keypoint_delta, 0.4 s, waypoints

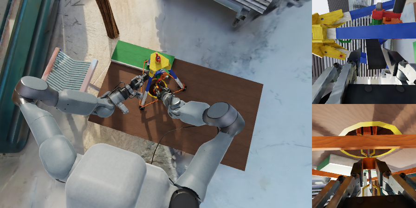R 16 1351 436, -34 70 63, -88 0 -48, 22. L -32 1121 441, 77 0 64, 0 100 0, 40. Camera 1541, 0 97 24, 100 0 0

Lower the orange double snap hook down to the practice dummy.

R504500493477490497516490518 L500500500500504500500495500
